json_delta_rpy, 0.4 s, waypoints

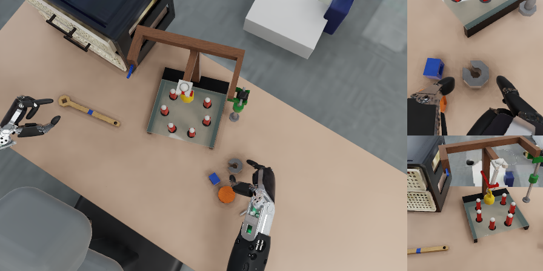R 404 -285 50, 29 57 -77, 89 -45 0, 55, tips 22 7 163, 10 73 151, -2 34 79, -16 33 80, -26 24 71. L 342 239 136, 65 -76 -1, 58 49 65, 42, tips -23 15 163, -11 66 149, 2 34 81, 17 32 80, 27 23 72. Camera 226 -231 1097, 21 8 -97, 39 -92 1

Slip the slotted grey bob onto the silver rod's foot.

{"right": {"position": {"x": 9.1, "y": 17.6, "z": -37.9}, "rotation": {"roll": 0.1, "pitch": 0.0, "yaw": -0.1}, "grip": 0.58, "thumb": {"thumb_x": 0.0, "thumb_y": 0.2, "thumb_z": 0.0}, "index": {"index_x": 0.0, "index_y": -0.8, "index_z": 0.0}}, "left": {"position": {"x": 0.1, "y": 0.0, "z": 0.3}, "grip": 0.46, "thumb": {"thumb_x": 0.0, "thumb_y": 0.1, "thumb_z": 0.0}, "index": {"index_x": 0.0, "index_y": -0.4, "index_z": 0.0}}}
